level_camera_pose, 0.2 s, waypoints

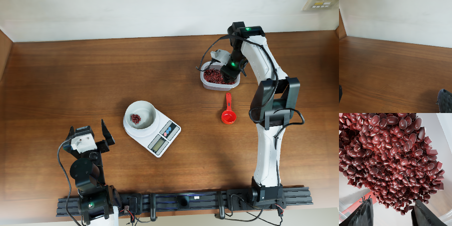R 243 790 496, -1 100 2, 63 -1 78, 31. L -267 679 240, -29 11 95, 96 0 29, 95. Camera 864, 0 92 39, 100 0 0
R561697374499600502563499578031 L433670310471511595596500529095

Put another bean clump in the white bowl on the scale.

R561702373499600499568501574032
